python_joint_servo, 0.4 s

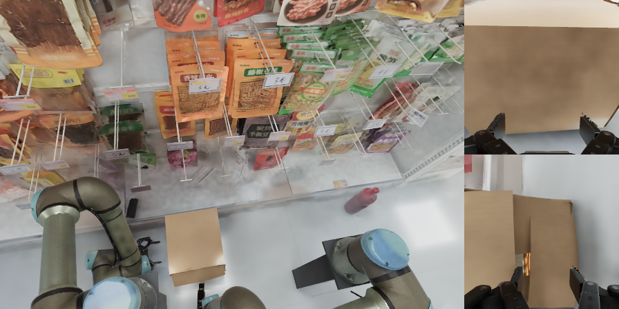R joints 187 8 72 -141 -149 28, 32 150 110, 87 -15 -47, -48 0 -88, 58. L joints 103 19 110 -204 -148 -70, 230 328 115, 5 -86 -52, -100 -4 -3, 88. Camera -61 162 1539, 47 -17 -86, -19 -98 9
right.servo_j([3.257, 0.131, 1.252, -2.465, -2.593, 0.493])
right.gripper.move(0.058)
left.servo_j([1.794, 0.332, 1.912, -3.567, -2.580, -1.227])
left.gripper.move(0.088)

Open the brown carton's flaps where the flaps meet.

right.servo_j([3.209, 0.146, 1.255, -2.508, -2.583, 0.437])
right.gripper.move(0.057)
